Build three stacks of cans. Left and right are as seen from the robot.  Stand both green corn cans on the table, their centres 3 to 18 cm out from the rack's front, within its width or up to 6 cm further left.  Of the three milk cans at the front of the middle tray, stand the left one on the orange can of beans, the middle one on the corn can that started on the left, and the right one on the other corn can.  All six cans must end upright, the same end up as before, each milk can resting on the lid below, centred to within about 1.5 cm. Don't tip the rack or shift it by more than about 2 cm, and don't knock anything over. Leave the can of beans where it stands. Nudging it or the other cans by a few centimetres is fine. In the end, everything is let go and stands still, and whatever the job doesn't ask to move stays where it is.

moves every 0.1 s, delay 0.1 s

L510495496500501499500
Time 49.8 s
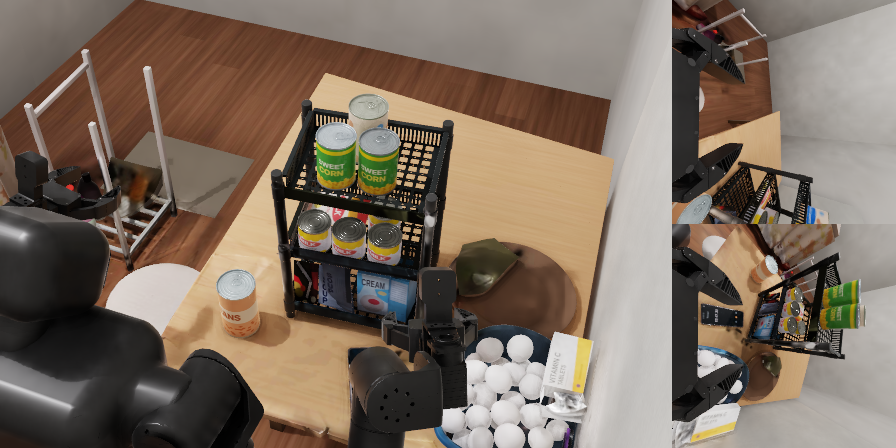C547 R530757440496557582600499506094e495770345 L386756519548525584587502451095e332789413

L520489493500502498500
L529483489500503498500
L531481489501503499500
L532480488502503499500e516497521
L531481488502503499500e516496520
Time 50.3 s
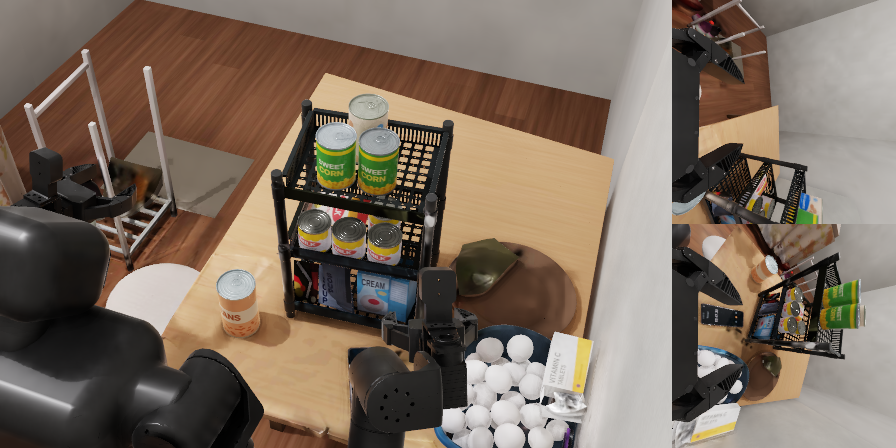C547 R530757440496557582600499506094e495770345 L396750515551524583585500448095e339788419

L529482489501503499500
L531481489501503499500
L532481489501503499500
L531483489500503500500
L528483491500503500500e506488533
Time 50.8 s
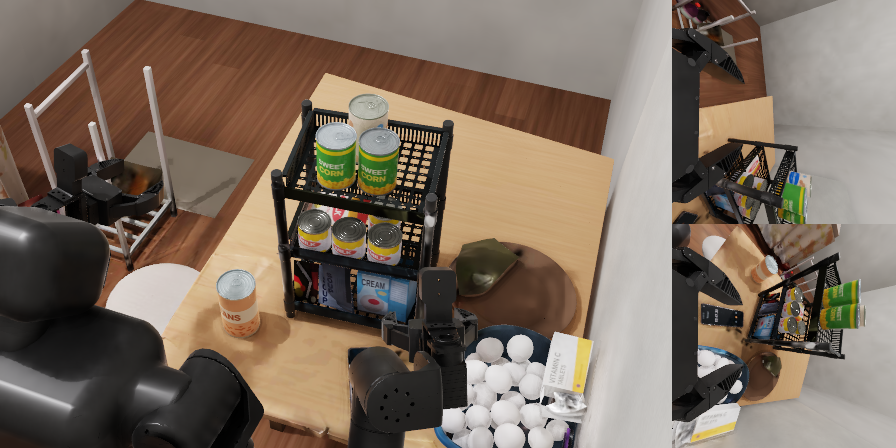C547 R530757440496557582600499506094e495770345 L412742509555521581583500444095e347786428

L526482494
L529482493501502499500
L532483489501504499500
L532484488501504500500e514489518
L532485489501503500500
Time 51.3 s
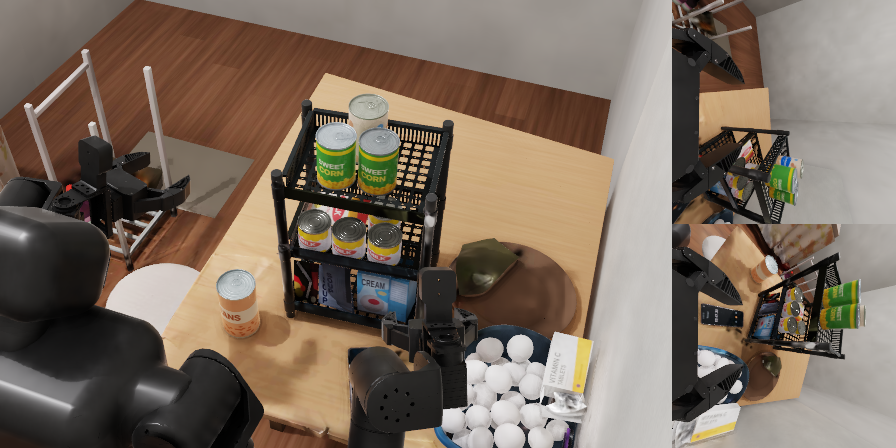C547 R530757440496557582600499506094e495770345 L426734504558520579580499441095e355781439

L532486492501503500500
L534486490501504499500e508486519
L534487491501503500500e506486520
L533489492501503501500
L534490493501503500500
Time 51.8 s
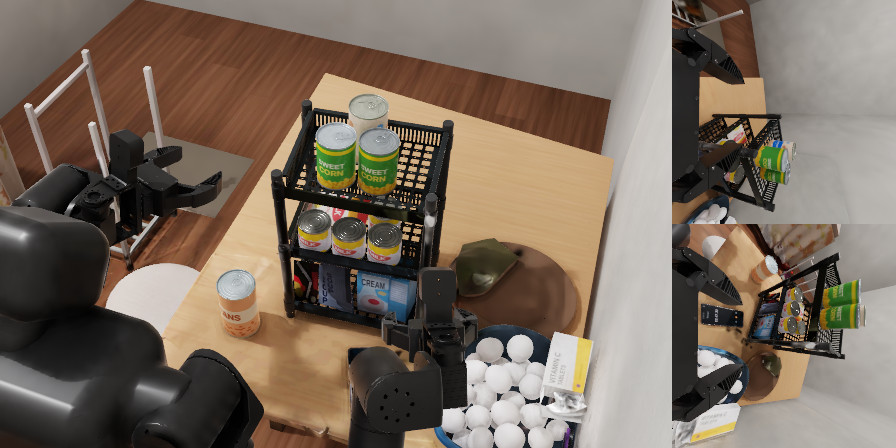C547 R530757440496557582600499506094e495770345 L442727500562519576578500437095e360774448

L534490494500503499500e508484517
L536492494500504500500e506482519
L534493497501503501500
L535494497501502500491
L536494497500503500491e507480517
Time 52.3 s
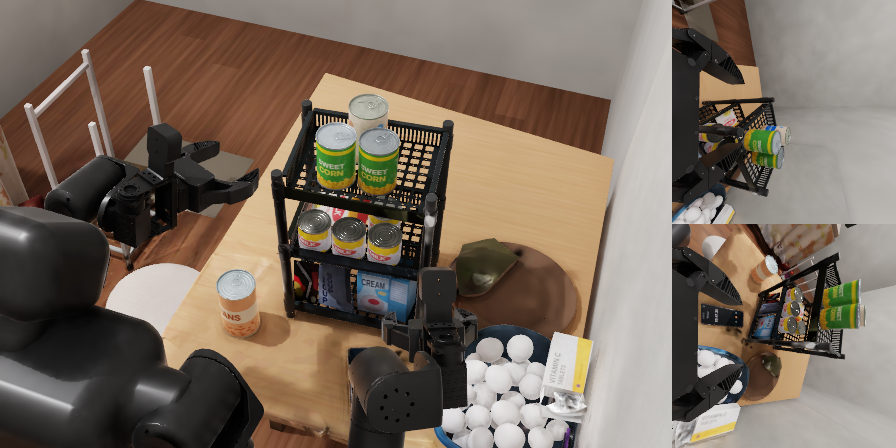C547 R530757440496557582600499506094e495770345 L459722498566518573574500433094e365767455

L536496498501503501492e506478518
L534497501501502501495
L521500500
L518499500500502500500
L520499501e499483513
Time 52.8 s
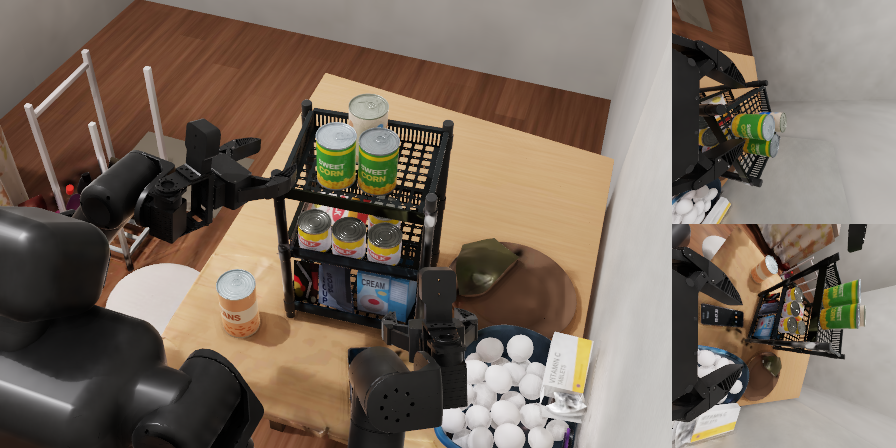C547 R530757440496557582600499506094e495770345 L474721497569518570572500430086e369758461

L520500501e499481515
L513501502
L511501501501501501500
L510500501e498487509
L509500500e496484511
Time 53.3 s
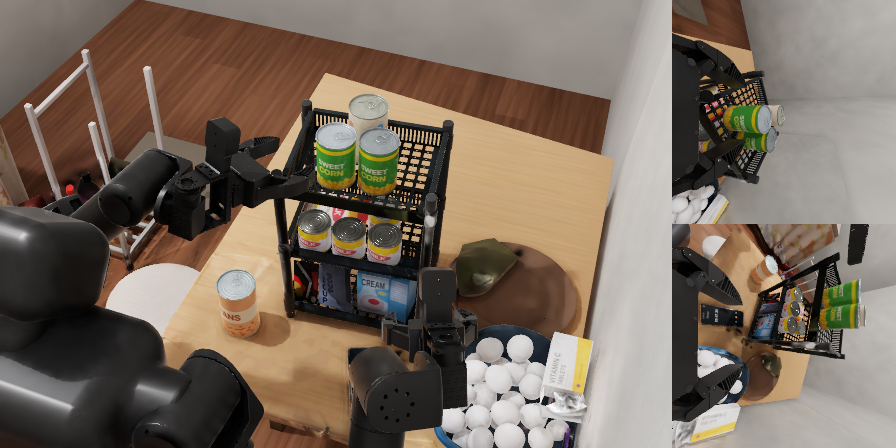C547 R530757440496557582600499506094e495770345 L481721498570518569570499429086e369752465

L507500502
L507501501
L508500501500501500500e497487508
L508500500e495483511
L503500503
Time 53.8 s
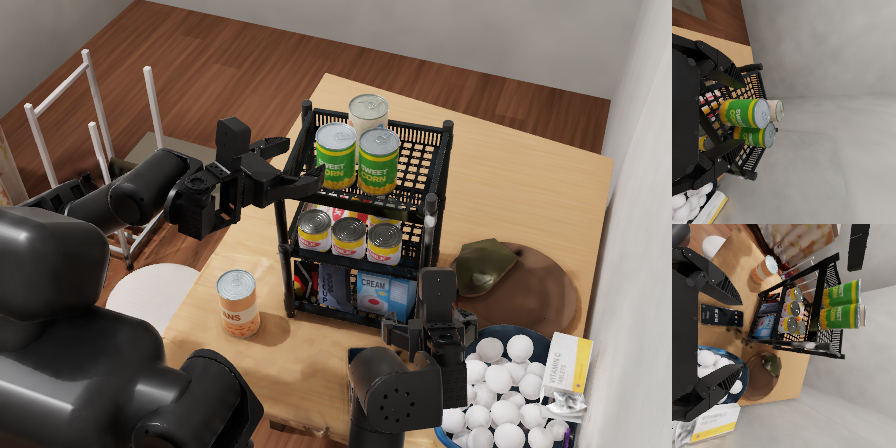C547 R530757440496557582600499506094e495770345 L485720498571518568569499428086e369747469

hold
hold
hold
L505503506
L511505511
L516507517
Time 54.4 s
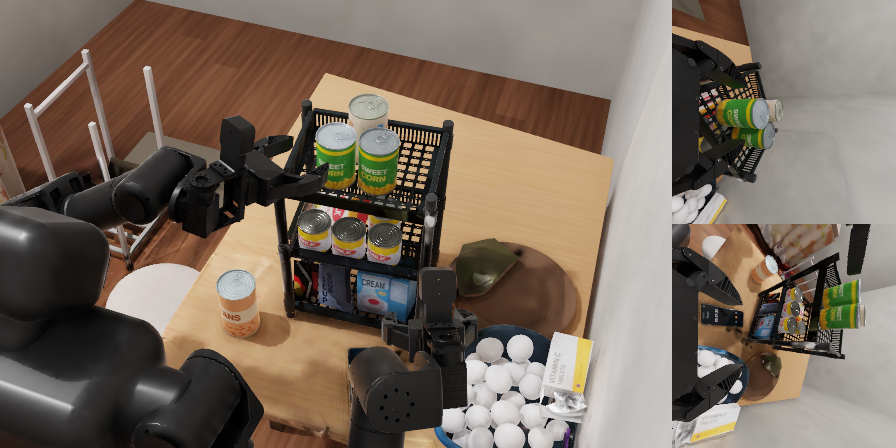C547 R530757440496557582600499506094e495770345 L487721500571518568569500428086e368743471

L519507518e506483505
L519506519e506480506
L518504520
L514502514
L510501508
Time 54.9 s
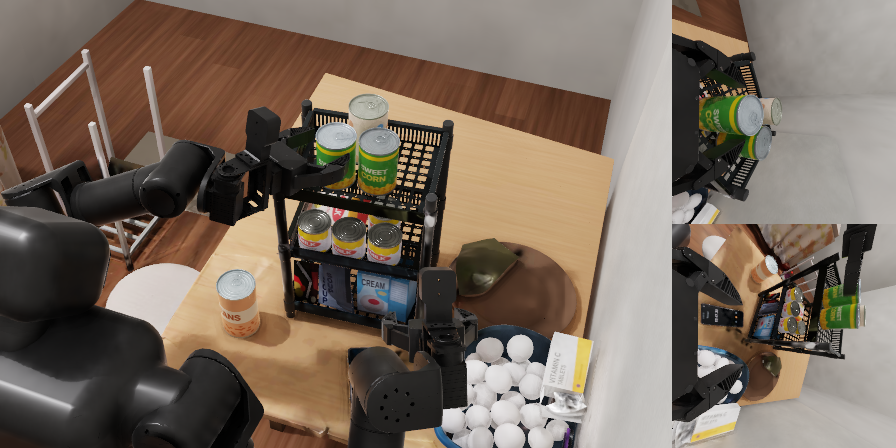C547 R530757440496557582600499506094e495770345 L496724509571518568570500428086e371738472

L505500504500500500469e501490503
L502500501500500500469e499492503
L500499501501500500474
L500500501500500500486
L499501501500499500486
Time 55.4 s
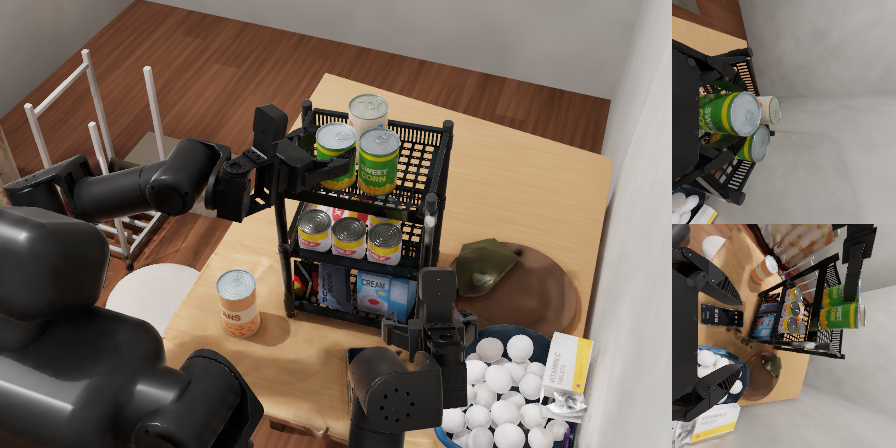C547 R530757440496557582600499506094e495770345 L498724510571518568569500428070e373735472

L499501501500499500486
L500494500
L500488500
L498477499
L497465497e499474507
L499471497e499478506
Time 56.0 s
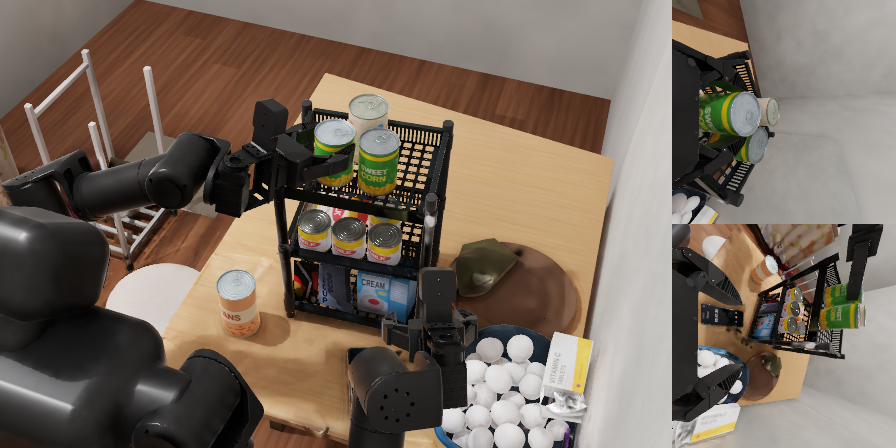C547 R530757440496557582600499506094e495770345 L497721510570520568570500428070e373733473

L499483500
L499496500
L500496500
L500496499
L500496499
L500496499
L500496499
L500497500
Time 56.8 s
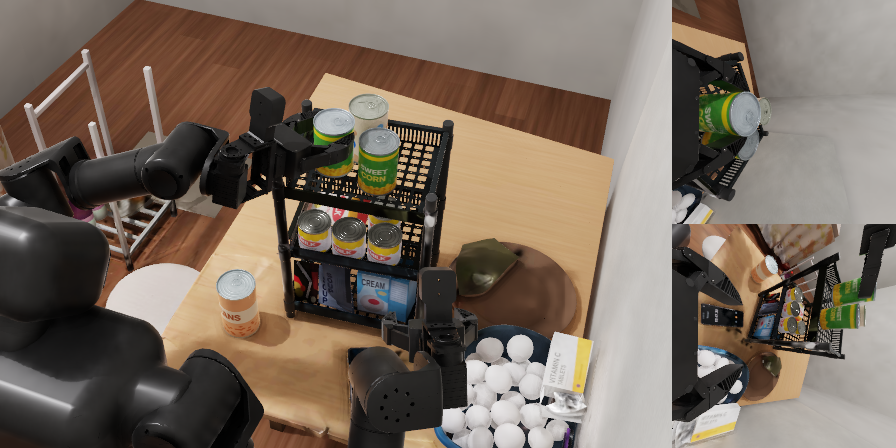C547 R530757440496557582600499506094e495770345 L497716510570518569570500428070e372728474

L500498500
hold
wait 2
L495499491
L489499481
L485501473
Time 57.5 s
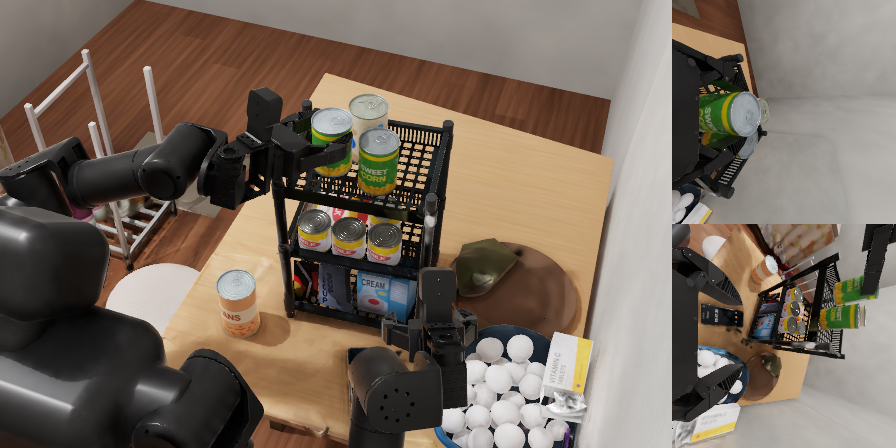C547 R530757440496557582600499506094e495770345 L495715507570517569570500429070e372728474

L483502471e488501505
L483502469e488499505
L483501469
L483502468
L483504468
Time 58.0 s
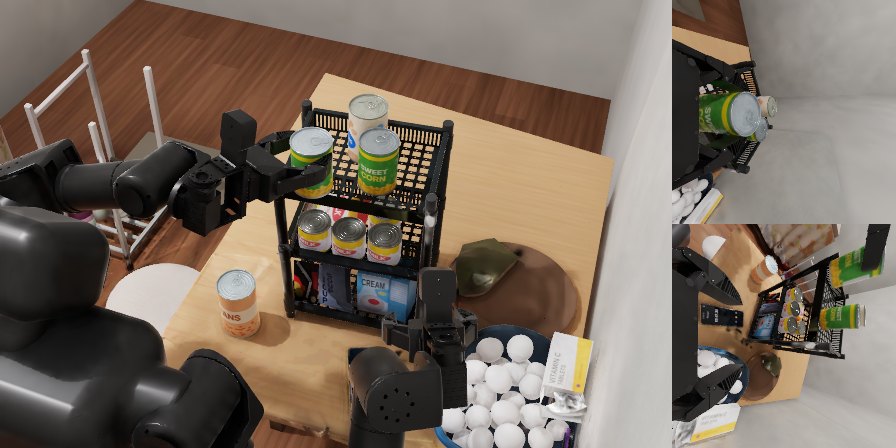C547 R530757440496557582600499506094e495770345 L487714493570517569570499429070e367730476

L482508470
L483512470e491503502
L484521474e490505502
L485525477
L487532483
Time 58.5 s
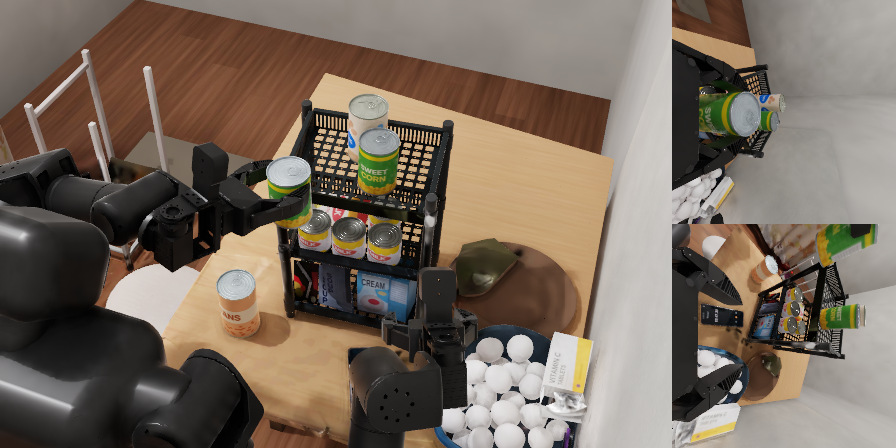C547 R530757440496557582600499506094e495770345 L478718479570517569570499429070e364733476

L489535486
L491539490
L492539492
L493541493
L493540493
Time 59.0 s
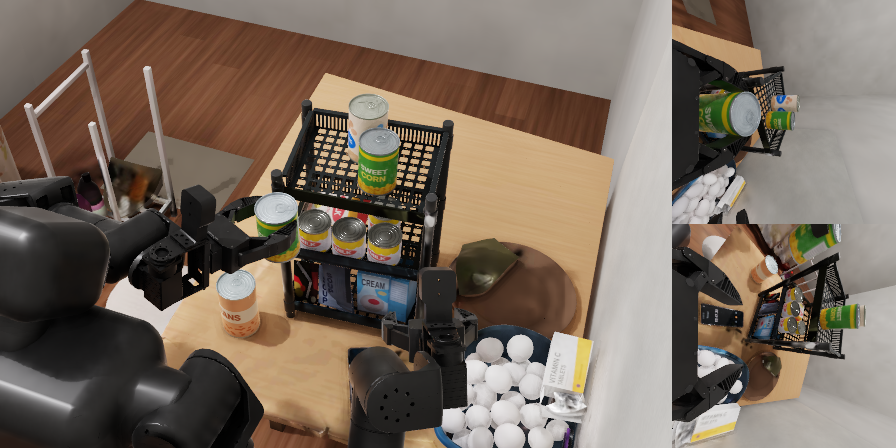C547 R530757440496557582600499506094e495770345 L473734474570516569570499429070e359743474

L492541493
L492540493
L492540492e485531485
L493540492e485533482
L492541492
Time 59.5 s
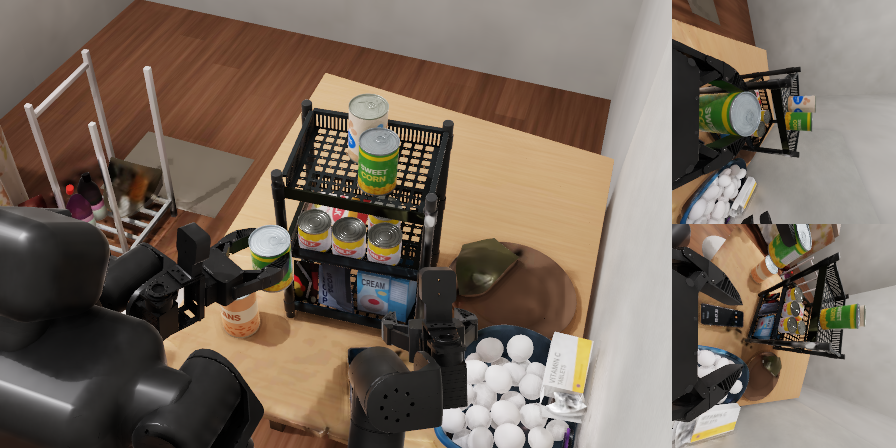C547 R530757440496557582600499506094e495770345 L470751471571516569570500429070e352754469

L492541493
L492541493
L492541493e483526479
L493541493e483527476
L492543494
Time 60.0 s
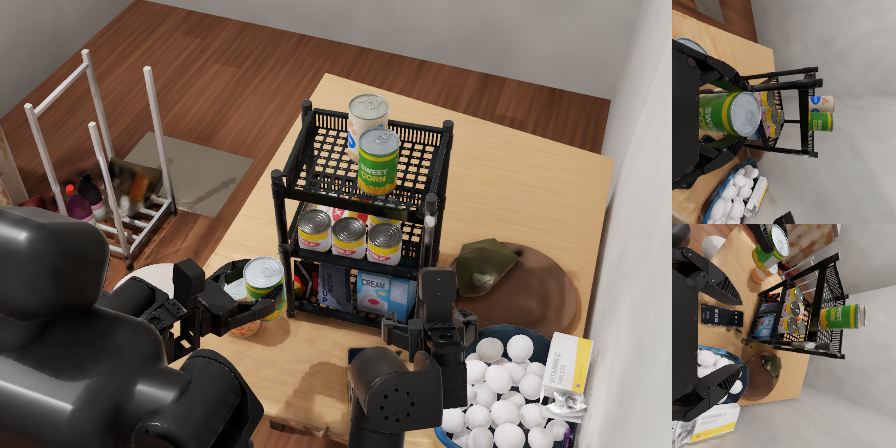C547 R530757440496557582600499506094e495770345 L466768468571516569570500428070e345765461

L493541494
L494542494
L495541495e489517480
L496541496e489517478
L496542497
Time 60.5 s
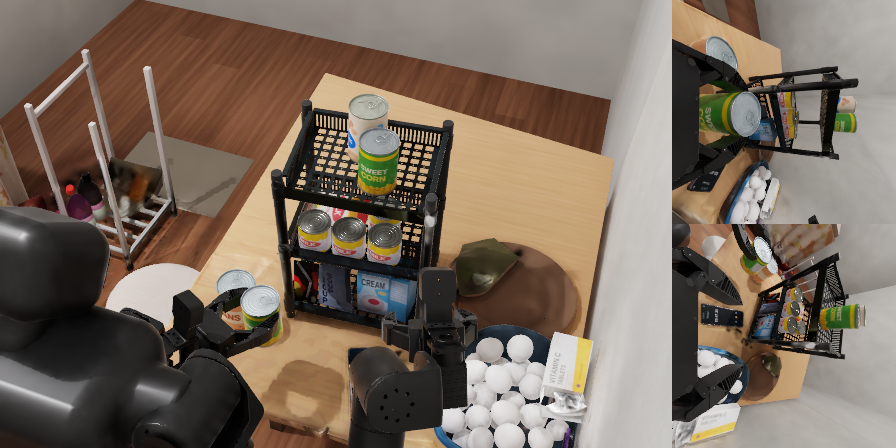C547 R530757440496557582600499506094e495770345 L464786466571516569570500428070e340773453

L497541498
L499539497
L500533496
L500526496
L500522496
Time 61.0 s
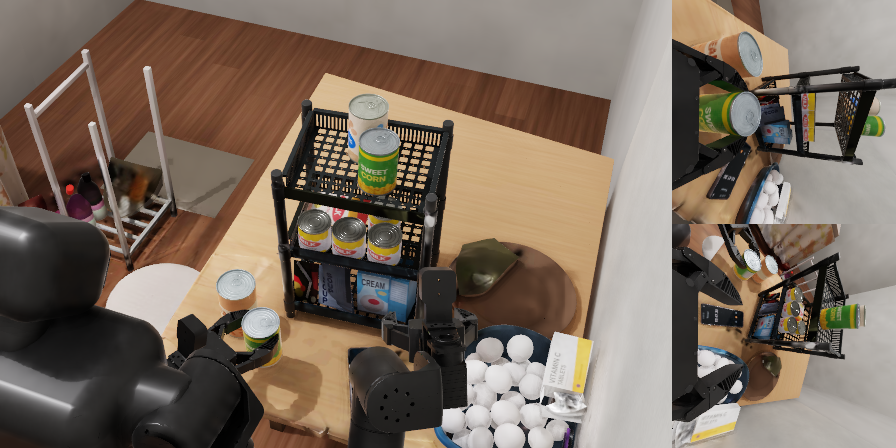C547 R530757440496557582600499506094e495770345 L463802466570517569570499429070e338778446

L500518496
L500515496e499506489
L501513496e499506490
L500510497
L500508498
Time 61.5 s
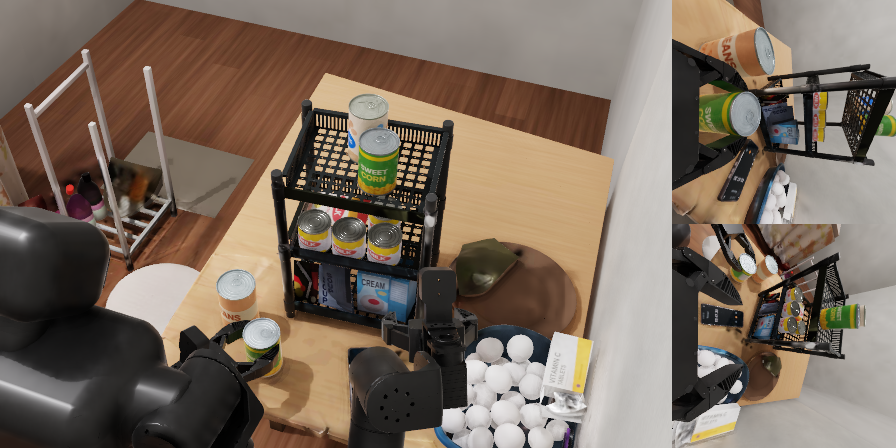C547 R530757440496557582600499506094e495770345 L463809466570518569570500429070e339780442

L501508498
L501509497
L501507497
L501505497500501501521
L501504496500501501521
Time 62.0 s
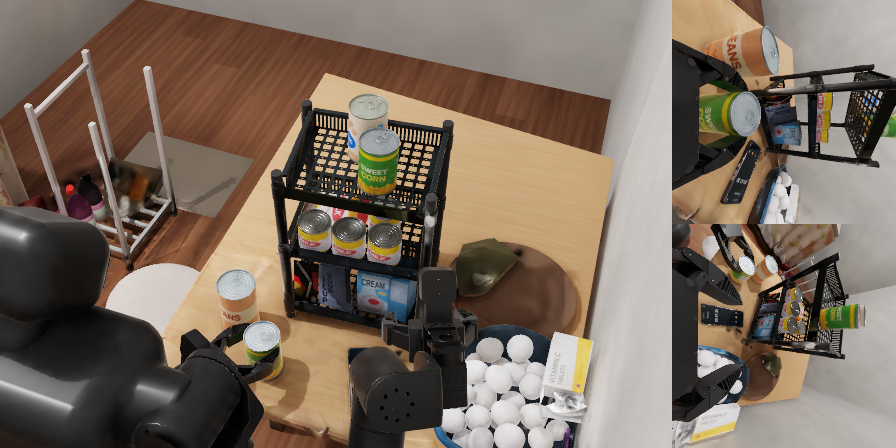C547 R530757440496557582600499506094e495770345 L463812466570517569570500429070e339781441

L500503496500501501518
L500505496500501501509
L499505497
L499507497
L499505497
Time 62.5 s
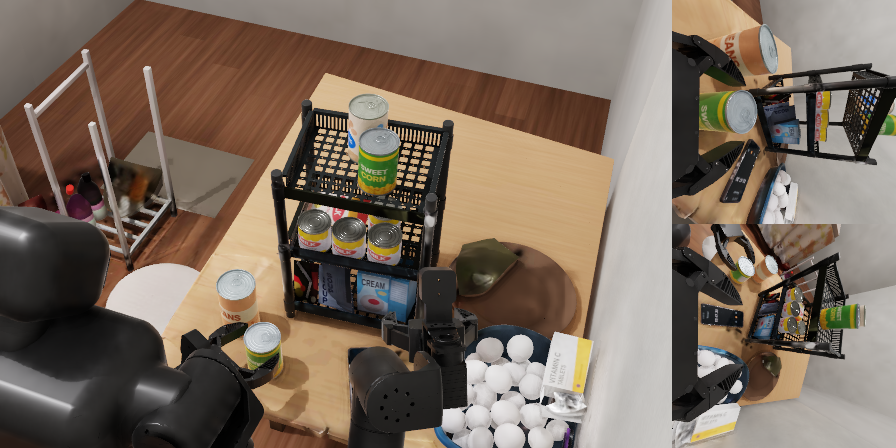C547 R530757440496557582600499506094e495770345 L463811466571517569570500428090e339781441

L499504498
L499502499
hold
hold
L500493500499499500500
L500484500
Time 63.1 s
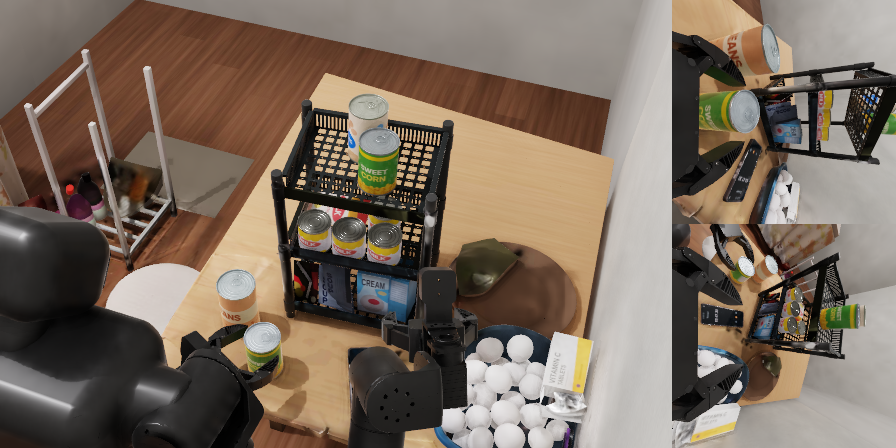C547 R530757440496557582600499506094e495770345 L463812465571518569570500428090e339780442

L500471501
L500464503
L491468510500502500500
L482473517499504500500
L471475525499506501500e457480517
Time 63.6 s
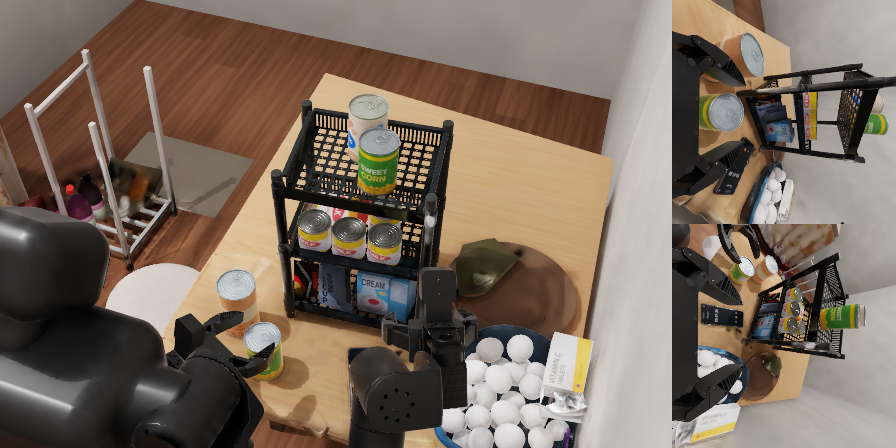C547 R530757440496557582600499506094e495770345 L461801466572520567568500427090e334777447

L468469525499507501500e452475516
L464468529499507501500
L466467528500507501500
L466467529500507501500
L467467528500507501500
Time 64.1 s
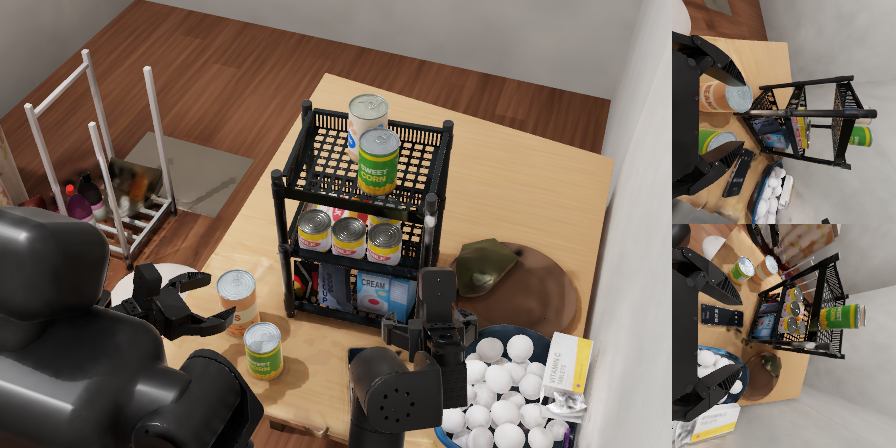C547 R530757440496557582600499506094e495770345 L444789478579525556558499418090e311762454

L465467529500507502500
L466467528500507502500
L465466529501507502500e463460490
L466468529501507502500e466462486
L465469529500506502486
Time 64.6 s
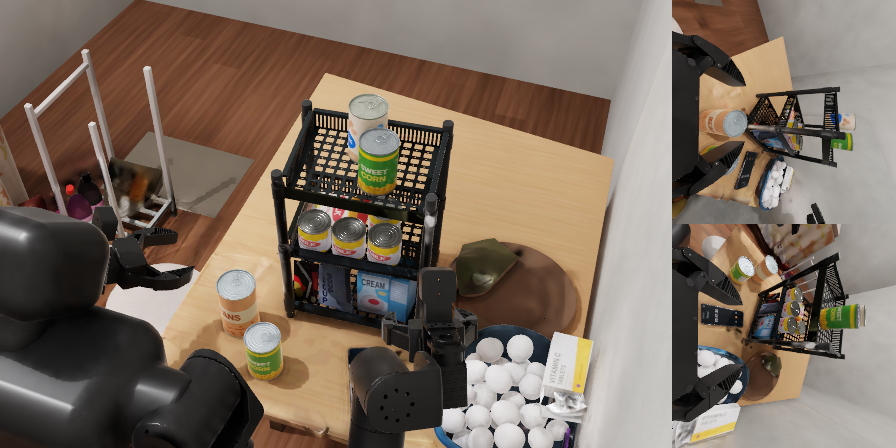C547 R530757440496557582600499506094e495770345 L427775490585530543545499411090e291741454

L465469529501506502486
L464468531501507502488
L464470532501506502494
L468472529501505502500
L473476524501504502500
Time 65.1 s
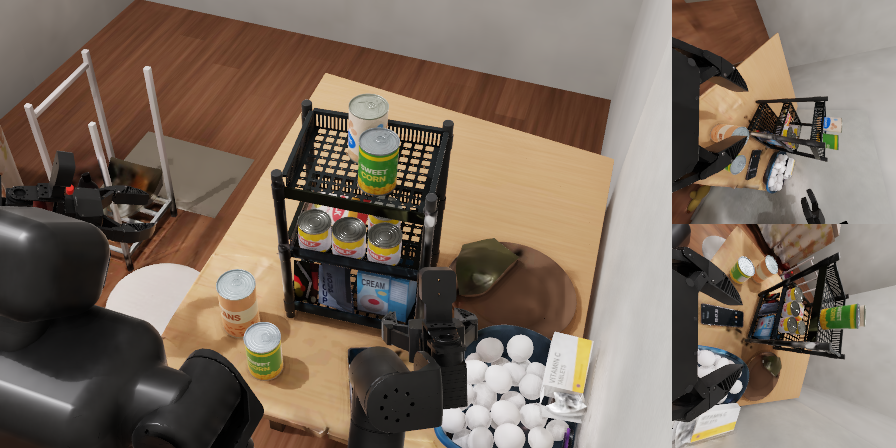C547 R530757440496557582600499506094e495770345 L409762503589534530532498405076e279724447

L485485516
L495493508
hold
hold
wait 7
Re501499499
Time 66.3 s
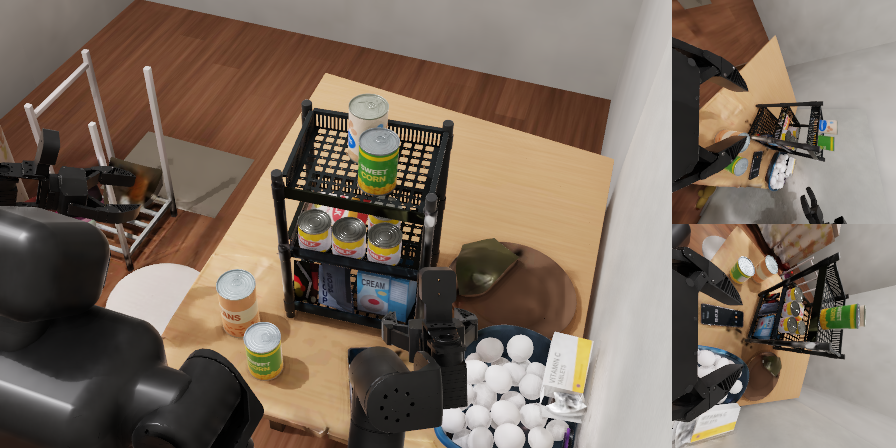C547 R530757440496557582600499506094e495769345 L404757508589535528530500405076e278721445

R500500502499498499500e503497498
R501501504498496497500e506494496
R500502508498495496500e508491494
R500502510498494495500e510488492
R499500512499492494500e512484490
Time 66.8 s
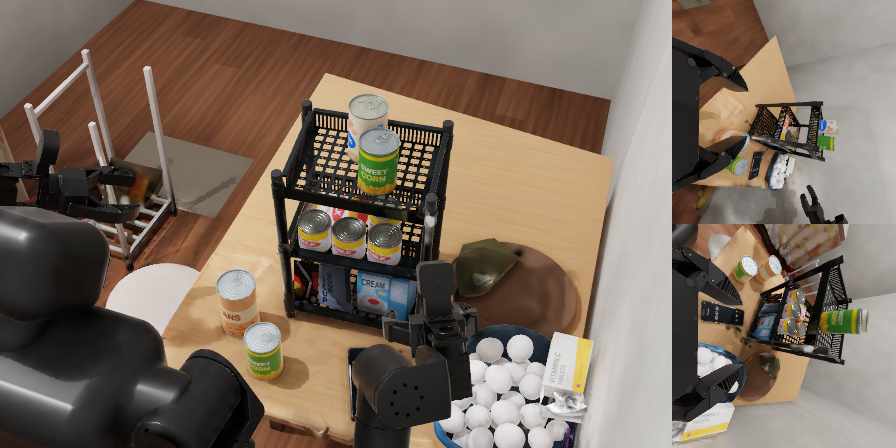C547 R530757443494559581599494512094e497766344 L404757508589535528530500405076e278721445

R498499514499491494500e514481490
R497497516500491494500e515479491
R494494520502490495500e516476492
R491491521503491497500e517474492
R490487523504492498500e517472494
